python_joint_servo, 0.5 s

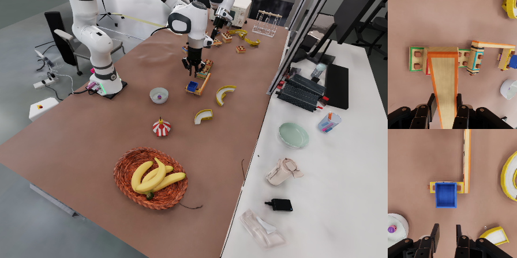R joints 75 8 -56 -125 7 130 -81, 511 -347 201, 1 -1 -100, 99 11 1, 28. L joints -29 15 -10 -123 -52 141 -6, 447 88 175, -10 -58 -81, 22 -81 55, 31. Camera 851 -1151 851, -20 55 -81, 90 43 7
right.servo_j([1.302, 0.136, -0.979, -2.184, 0.120, 2.262, -1.417])
right.gripper.move(0.028)
left.servo_j([-0.502, 0.253, -0.170, -2.143, -0.906, 2.468, -0.111])
left.gripper.move(0.031)

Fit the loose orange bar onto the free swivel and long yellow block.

right.gripper.move(0.027)
left.servo_j([-0.439, 0.238, -0.208, -2.204, -1.200, 2.521, 0.153])
left.gripper.move(0.000)
